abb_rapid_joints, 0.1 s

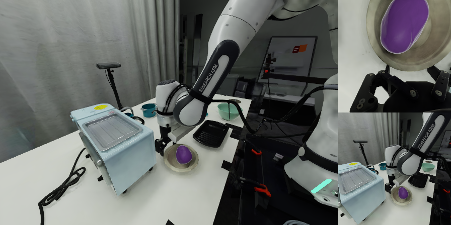R joints 5 27 10 -125 -11 153 35, 532 156 14, 0 0 -100, 21 98 0, 88. Camera 294 504 451, 49 -74 -46, -85 -53 -3
MoveAbsJ [5.5,27.3,9.9,-125.5,-10.7,153.2,35.1], vmax, fine, tool0;
g_MoveTo 88.0;

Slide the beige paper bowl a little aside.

MoveAbsJ [5.7,23.5,10.1,-130.5,-10.7,154.7,36.0], vmax, fine, tool0;
